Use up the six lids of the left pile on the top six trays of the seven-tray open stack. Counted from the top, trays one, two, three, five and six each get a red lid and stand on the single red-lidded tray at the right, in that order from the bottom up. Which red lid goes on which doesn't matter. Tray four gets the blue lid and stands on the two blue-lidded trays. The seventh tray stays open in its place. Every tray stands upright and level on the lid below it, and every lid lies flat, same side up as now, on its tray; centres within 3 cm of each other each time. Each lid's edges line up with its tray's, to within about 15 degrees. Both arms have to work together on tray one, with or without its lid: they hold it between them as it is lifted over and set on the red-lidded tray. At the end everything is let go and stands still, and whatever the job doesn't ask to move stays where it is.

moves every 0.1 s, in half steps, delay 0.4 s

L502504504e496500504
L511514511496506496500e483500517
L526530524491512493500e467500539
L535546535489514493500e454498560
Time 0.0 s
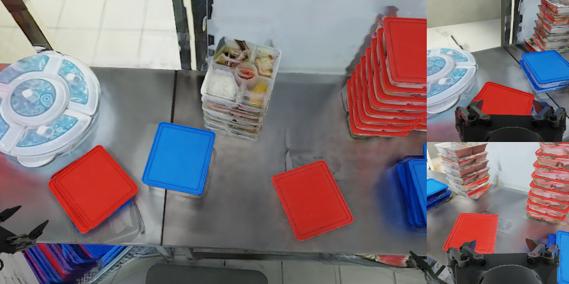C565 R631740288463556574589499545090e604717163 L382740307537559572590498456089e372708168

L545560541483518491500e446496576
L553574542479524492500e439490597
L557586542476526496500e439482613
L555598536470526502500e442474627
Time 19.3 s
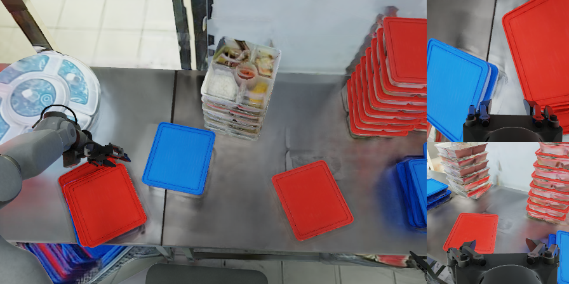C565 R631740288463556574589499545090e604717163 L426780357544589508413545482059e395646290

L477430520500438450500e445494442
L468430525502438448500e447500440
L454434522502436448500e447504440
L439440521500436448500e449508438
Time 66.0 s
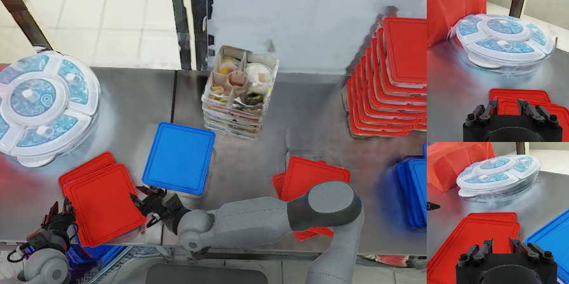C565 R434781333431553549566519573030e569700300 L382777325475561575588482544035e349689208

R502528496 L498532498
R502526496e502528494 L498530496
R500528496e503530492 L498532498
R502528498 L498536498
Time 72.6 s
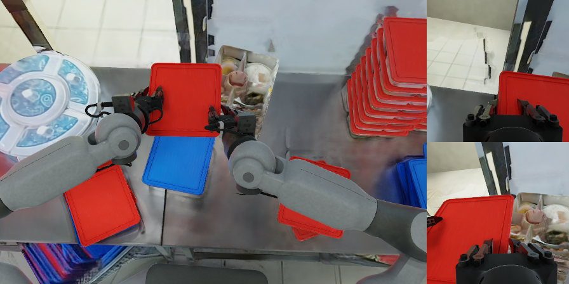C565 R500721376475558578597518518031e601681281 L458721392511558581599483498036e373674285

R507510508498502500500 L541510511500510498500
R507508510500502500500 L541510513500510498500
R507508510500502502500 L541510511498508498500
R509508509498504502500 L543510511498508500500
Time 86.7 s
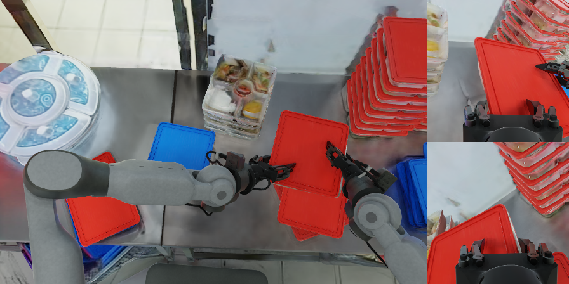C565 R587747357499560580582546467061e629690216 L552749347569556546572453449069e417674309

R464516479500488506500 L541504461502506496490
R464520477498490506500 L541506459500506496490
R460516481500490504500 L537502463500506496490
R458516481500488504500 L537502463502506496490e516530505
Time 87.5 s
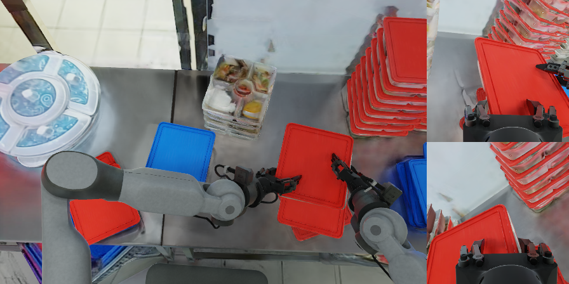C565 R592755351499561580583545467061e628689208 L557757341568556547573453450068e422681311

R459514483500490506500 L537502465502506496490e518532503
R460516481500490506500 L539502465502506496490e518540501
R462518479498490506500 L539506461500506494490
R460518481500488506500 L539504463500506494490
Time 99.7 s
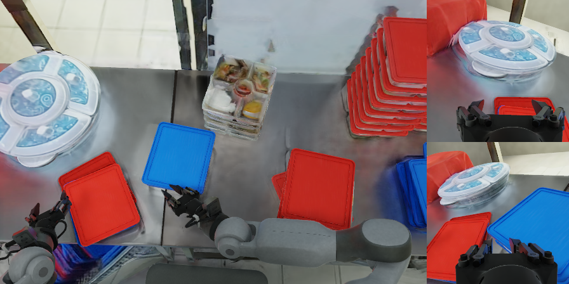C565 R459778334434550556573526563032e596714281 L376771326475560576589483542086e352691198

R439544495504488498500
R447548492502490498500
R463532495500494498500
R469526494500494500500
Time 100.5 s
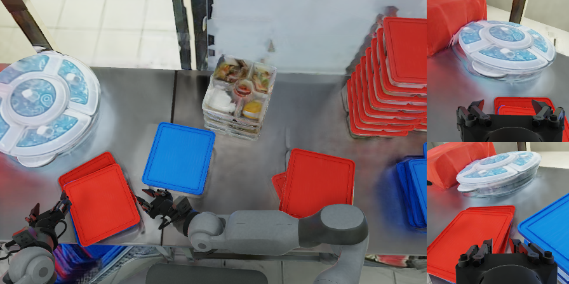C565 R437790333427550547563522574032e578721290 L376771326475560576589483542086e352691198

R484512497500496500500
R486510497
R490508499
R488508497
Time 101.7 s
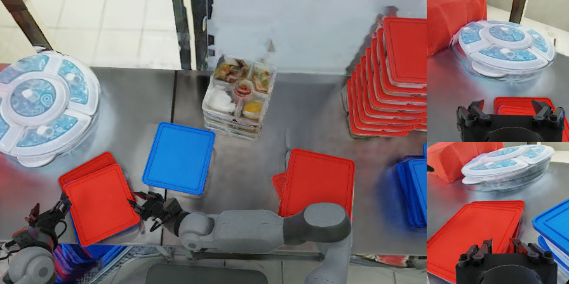C565 R429797333426550545560520577032e570724292 L376771326475560576589483542086e352691198

hold
R500502500 L500512500500500500460
R500504500 L500524498500500500460
R500506500 L498534496498498500460
R500506500 L496532494498498500477
R500506500 L496532496498500500489
R500506498 L494534496
R500506498 L494534496
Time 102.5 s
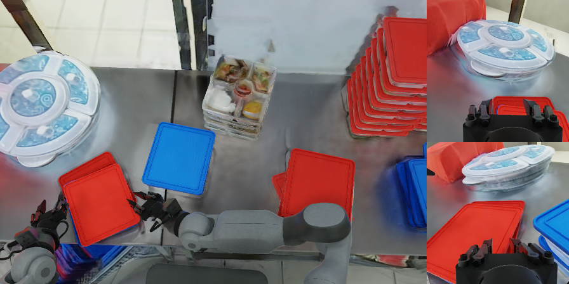C565 R429797333426550545560520578032e570725292 L377773327476559577589482542051e351691200

R500504500 L496532494
R500504500 L496532494
R500504500 L496534496
R500506498e503512492 L496534496
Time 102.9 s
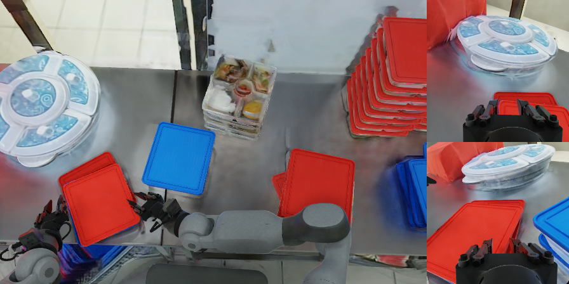C565 R429799333426550545560520578032e570725292 L377779327476559577589482542035e350691204

R500506500e505512492 L496530494
R500504502 L496532494
R502504504 L496534496
R502504502 L496536496
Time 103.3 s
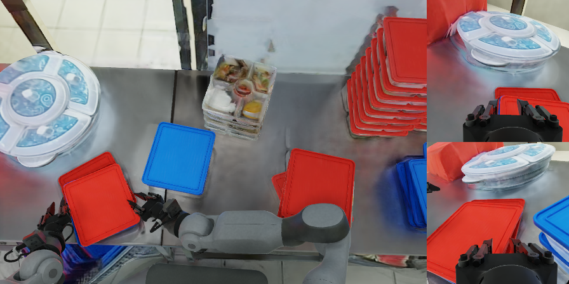C565 R429799332426550545560520578032e570726291 L377784327476559577589482542035e349690208

L494530496
R500504502 L494532494
R500504502 L496534494
R500506500 L496536494
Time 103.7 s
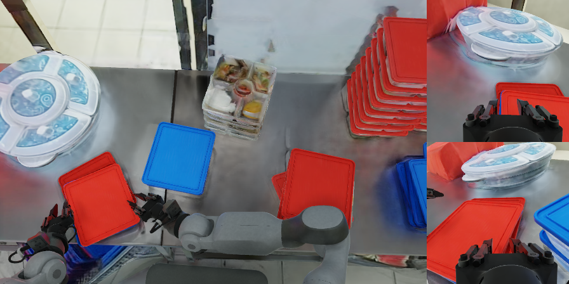C565 R429800332426550545560520578032e570727291 L377790327476559577589482542035e348690214

R500504498 L494530494
R502506498 L494530494
R500506500 L496534494
R500506500 L496536494
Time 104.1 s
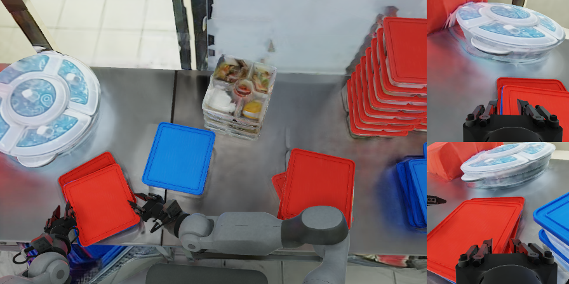C565 R429801333426550545560520578032e570728290 L377795327476559577589482542035e348690220

R500504500e505510492 L494528494
R498510498e503514492 L496522494
R498516500 L498522496
R492514499 L504520500
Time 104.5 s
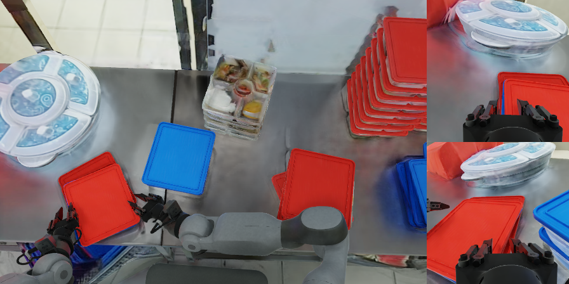C565 R429802332426550545560520578032e569728290 L377800327476559577589482542035e348690227

R485508493 L510514503
R481504491 L514508503
R479502492 L514506501
R482500495 L514506497
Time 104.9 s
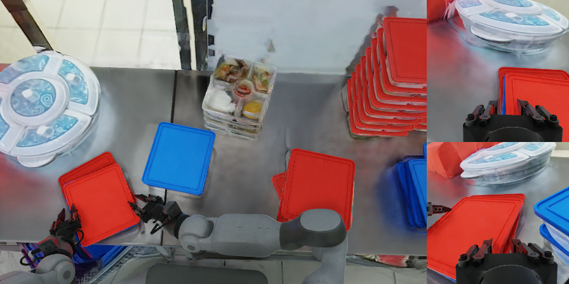C565 R428804332426550545560520578032e569730289 L378804327476559577589482542035e348691233

R482498495 L516504497
R483490491 L516496497
R487482489e502508494 L518488497
R498442494e520490498 L527446508
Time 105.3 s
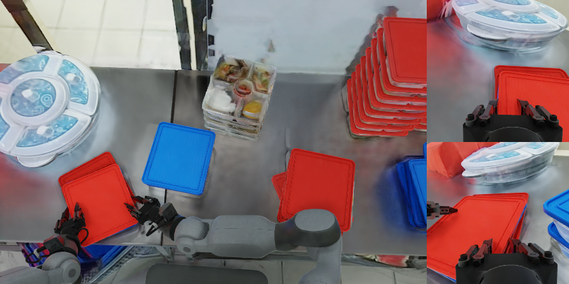C565 R425805331426550545560520577032e566732289 L380805328475559577589483542035e349691239

R508402501 L536406521502506498500
R523386516500504506500 L551394538504508496500
R534392521500506504500 L564400545504510496500
R540402523500508502500 L570406549504512496500
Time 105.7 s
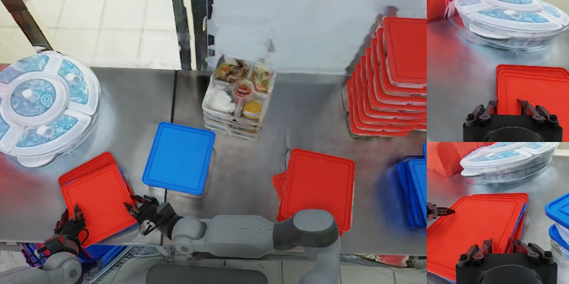C565 R425804332427551545561519577032e566732289 L380804327474561575589485544035e349691237

R540400525502510504500 L570408549504514496500
R546410527500512502500 L576418554504514498500
R552418530500512502500 L583426558504514498500
R557420534500514502500 L589430559504518498500
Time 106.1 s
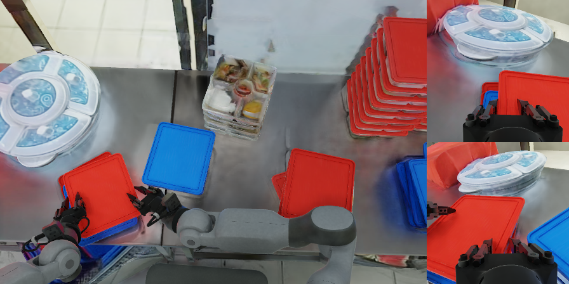C565 R432786336429551548565520574032e574725290 L387786333477561576590485540035e348691227

R557422534500516502500 L589430559504518498500
R555422534500516502500 L587430559502516498500
R553422532500514500500e530456496 L585432560502516498500
R551422532500514500500e528454496 L585430560504516498500
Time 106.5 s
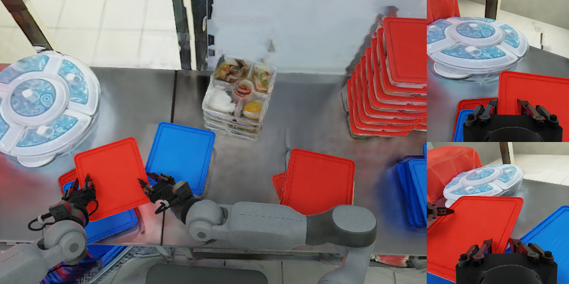C565 R444772343435552555572519566032e582718289 L399771344482560578593484533036e348690233

R551420532500514502500 L585432558504516500500
R551420532500514502500 L585432558502516500500
R551420532500514502500 L585432558502516498500
R547422532502512502500 L583432558502516498500e529478562
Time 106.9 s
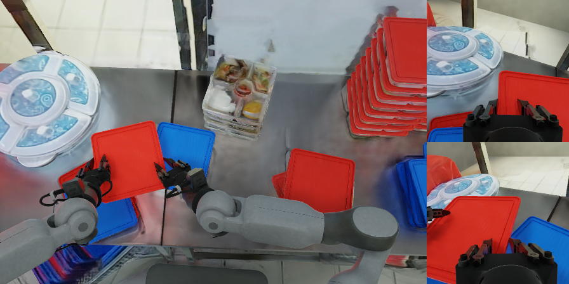C565 R458760352444554563581519555032e589711287 L413759356490560579595484525036e351686247

R545426531502512502500 L580436554502516498500
R545428531500514502500 L580438552502516498500
R545428531500514502500 L582440552502516498500
R545430533500512502500 L580440550502514498500
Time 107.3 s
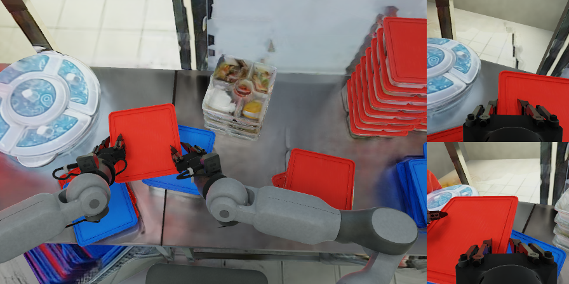C565 R471747360453555569588519544032e594704285 L427746368496560580597484516036e356681261

R543434533500512502500 L578444548502514498500
R528456524500508502500 L563466535502512498500
R511476513500504502500 L546488521502510498500
R504492506500502502500 L539502511500508498500
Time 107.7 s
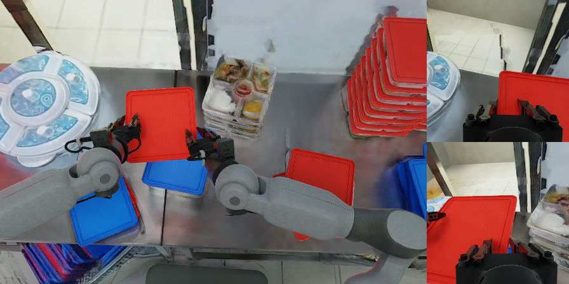C565 R483736367462557573592518533032e597698284 L440735379503560580598484508036e362676271

R502492506 L537502509498508498500
R502492504500502502500 L537502507498508498500
R500494504 L535502505500506498500
R496492502 L530502504
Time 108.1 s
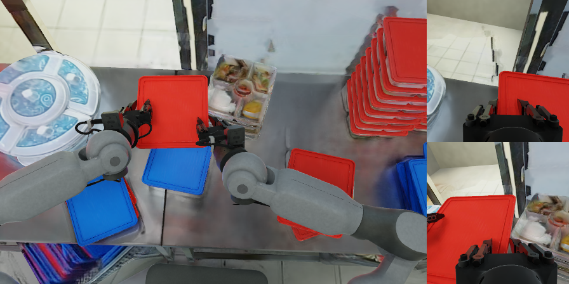C565 R491730372468557575595518527032e599695283 L448729386507558581599484503036e367673278

R496492500500500502500 L528502504500506498500
R494494500 L528502504500506498500
R494494500 L528502504500506498500
R494496500500500502500 L526502502500506498500
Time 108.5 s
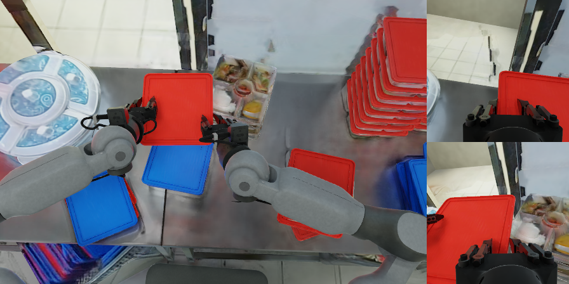C565 R494730374470558576595518524032e599695282 L452729388508559581599484501036e370672281

R494496498 L526502500500506498500
R492498499 L526502500
R492498499 L526502500
R494498498500498502500 L526502500500506498500
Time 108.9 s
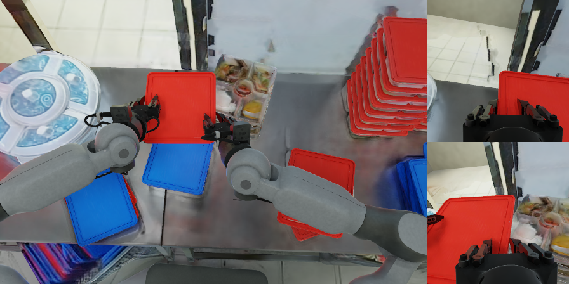C565 R496730375472558577596518522032e600695282 L454730390509559581599484500036e371672283

R492498499 L526502500500506498500
R492498499500500502500 L526502502500506498500
R494498498 L526502502500506498500
R492500499 L526502500498506498500
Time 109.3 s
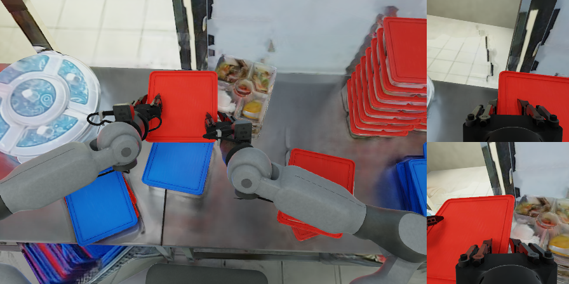C565 R497730376473558577596518521032e600695282 L455730391510558581599484499036e372672284

R492500499 L526502500
R494500498500498502500 L526502500
R492498497 L526502498
R490498495 L522502494
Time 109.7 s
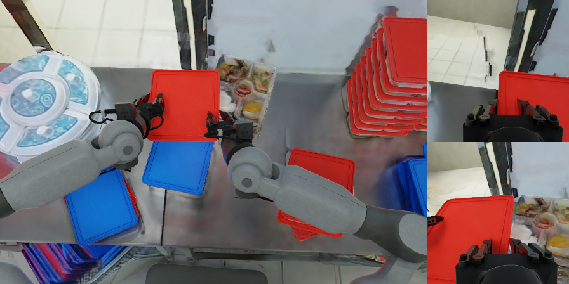C565 R498730377474558577596518519032e600695282 L457731392511558580599484498036e373672285

R488496495 L520500494
R486496495 L520500494
R486496495 L519500492
R486496495 L519500492
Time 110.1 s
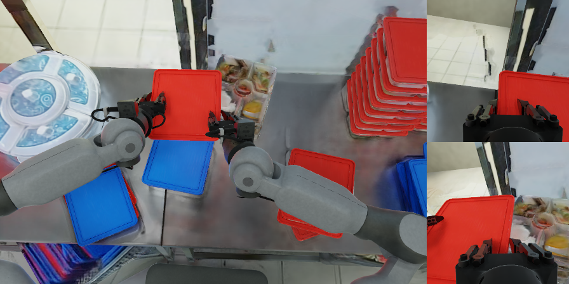C565 R499731377474558578597518519032e600696281 L458731393511559580599484498036e375672286

R486496495 L520500494
R486496495 L519500492
R486496495 L519500492
R494500500500500502500 L528504500500506498500
R502502506500502502500 L537506507500508498500
R507504508498502500500 L543508513500508498500
R509506507498502500500 L543508513500508498500
R507504508500502502500 L541508511500508498500
R507504508500502502500 L541508511500508498500
R507504508 L541508511500508498500
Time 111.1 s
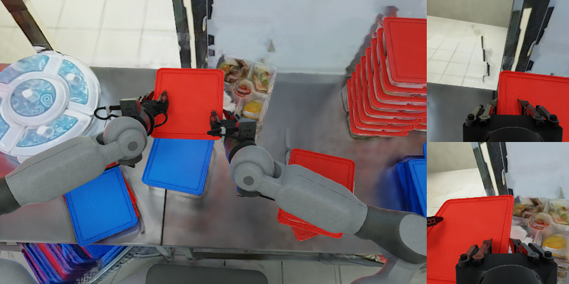C565 R501732379476558578597518517032e601696281 L460732395512559580599484496036e376672287

R507504510500502502500 L541508511500508498500
R507504510 L541508511498508498500
R507504508500502502500 L541508511498508498500
R507504508500502502500 L541506511500508498500
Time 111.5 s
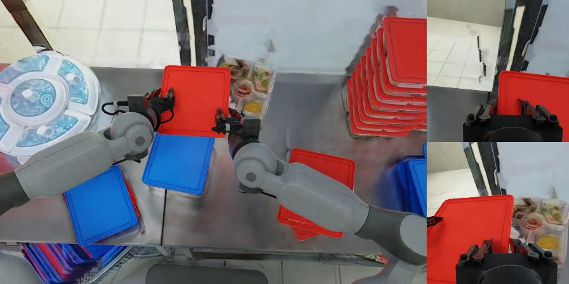C565 R505733381479558578598518513032e601696281 L465733399515558580599484494036e380673291

R507506508498502502500 L543508511500508498500
R507506510498504502500 L543508511500508498500
R507504510 L543508511500508498500
R505504508500502500500 L541508509500508498500
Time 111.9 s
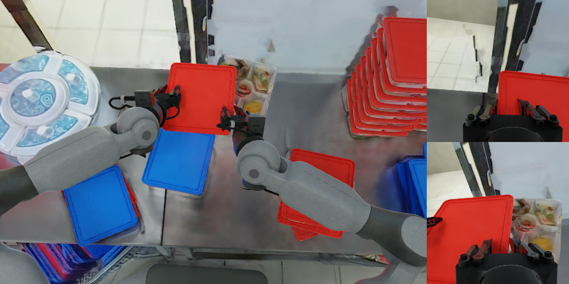C565 R509735384481558579598518510032e602697280 L469735402517558579598484491036e383673294

R505504510 L541508509498508498500
R505504510500502502500 L541508511498508498500
R507504510500502502500 L541506511500508498500
R507504510500502502500 L543508511500508498500
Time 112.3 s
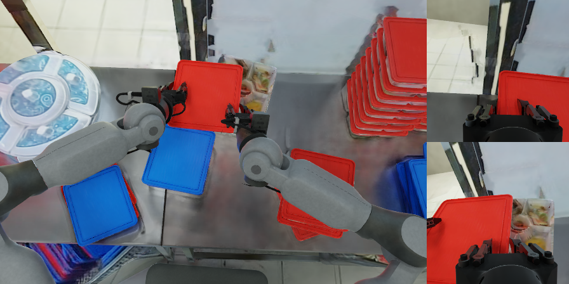C565 R513736386484559579598518506032e602697280 L474736406519558579598484488036e387674297

R507504510500502502500 L541508509500508498500
R505504510500502502500 L541508509498508498500
R505504510498502502500 L541510509498508498500
R507504511500502502500 L543508511500506496500
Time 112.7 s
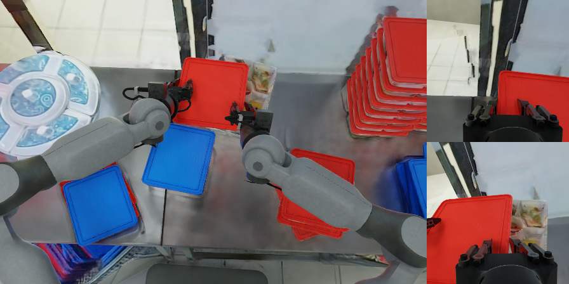C565 R517738389487559580598518503032e602697279 L478737409521558579598484485036e391674299

R505504512500502502500 L541508511500506498500
R505504510500502502500 L541508511500508498500
R505504510500502502500 L541508509500508498500
R505504510500502502500 L539510509498508498500
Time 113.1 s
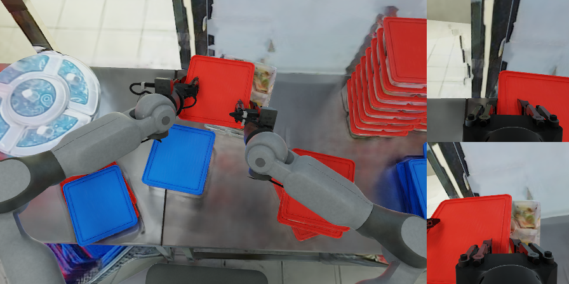C565 R521739391490559580598518499032e602698279 L483739413524558578597484482036e396675302

R507504511500502502500 L541510509498508498500
R505504512500502502500 L541508511500506498500
R505504512500502502500 L541510509500506498500
R505504512500502502500 L539510509498508498500
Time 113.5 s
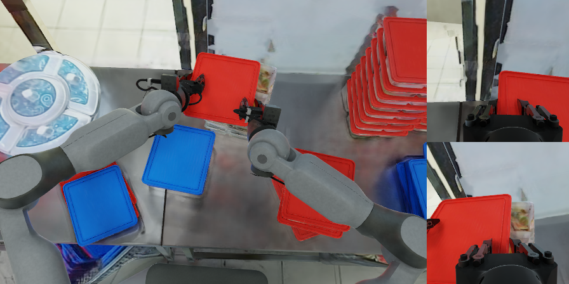C565 R525741394493560580598518495032e602698279 L487740416526558577597484480036e400677304

R503504512 L539510509498508498500
R503504512500500502500 L539510511500506498500
R505506512500502502500 L541512509500506498500
R505504510 L539512507498506498500
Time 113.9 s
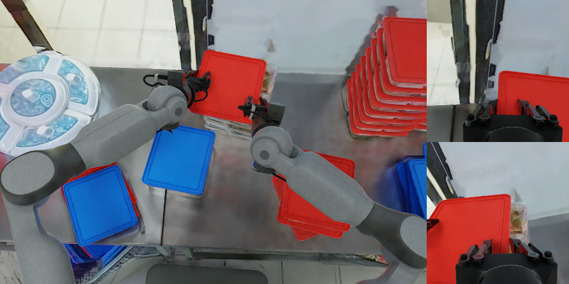C565 R529742397496560580598518492032e602699279 L492742420528558577596484477036e405678306

R499512508500500502500 L532520504498506500500
R496518506 L530526500498506498500
R494524504 L528532498
R492522505500498502500 L526532500
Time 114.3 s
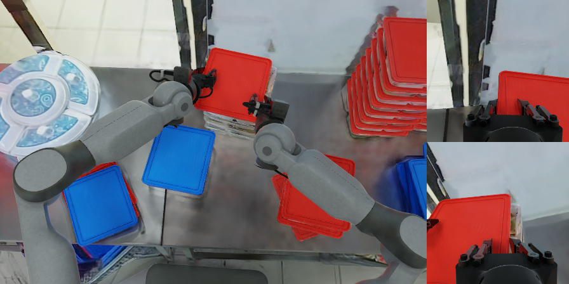C565 R533744399498560580598518489032e602699279 L497743424530558576595484475036e410679308

R492514503 L526522498
R490514499 L520520494
R488514497 L514522495
R495512492 L508520497
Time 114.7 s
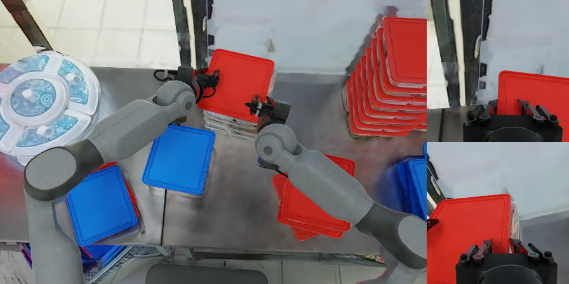C565 R535748401499560580598518488032e602701279 L499747426531558575595483473036e413682309

R503504490 L500512500
R509496491500500500540 L492502503500504500540
R513492493500500500540 L486498505500502500540
R509494507500504506540 L482500495496506496540e473508494
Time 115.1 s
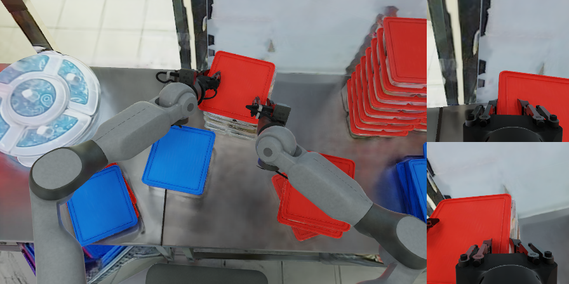C565 R536752401499560580598518488032e603702278 L500751426532558575595483473036e415683310

R506494524501510512526 L487500483491514491521e463508491
R500498528499510514514 L488504477491516489509
R496500526499510514506 L490504475491518491500
R498500528499512514500 L494504472491518491500
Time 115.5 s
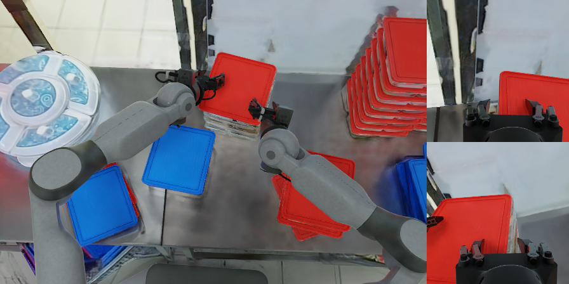C565 R537752399498560580597519488067e604702277 L500751426535558573594482469071e414684310

R496502526499510512500 L488502479491516491500
R498500528499510514500 L488504477491516491500
R496500528499510514500 L486504479491516489500
R498500522501508510500 L485504487493512492500
